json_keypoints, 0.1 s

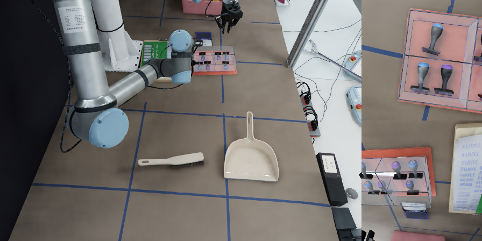R 409 -156 227, 11 75 -65, -99 4 -12, 38. L 603 69 152, 3 1 -100, -97 -23 -3, 27. Camera 417 -1132 1000, -3 57 -82, 100 6 1
{"right": {"points": [395.2, -246.6, 305.4, 437.1, -157.6, 230.8, 379.9, -155.3, 223.8]}, "left": {"points": [599.4, 67.7, 271.5, 580.2, 63.9, 150.9, 625.7, 74.5, 152.3]}}

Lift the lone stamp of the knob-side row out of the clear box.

{"right": {"points": [395.0, -243.8, 303.2, 436.8, -154.6, 228.8, 379.8, -152.0, 222.1]}, "left": {"points": [613.8, -16.9, 221.9, 594.2, -18.4, 101.2, 641.3, -13.8, 102.8]}}
